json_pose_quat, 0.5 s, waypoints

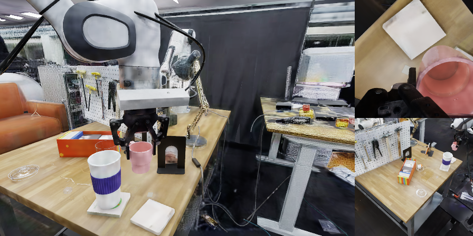R 432 -211 215, 0 3 -100, -79 61 2, 63. Camera 120 -478 438, 84 45 -30, 47 -88 3
{"arm": {"position": [0.432, -0.211, 0.215], "rotation": [0.004, -0.442, 0.897, 0.012], "gripper": 0.063}}

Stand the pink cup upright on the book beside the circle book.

{"arm": {"position": [0.450, -0.234, 0.096], "rotation": [0.002, -0.454, 0.891, 0.001], "gripper": 0.023}}
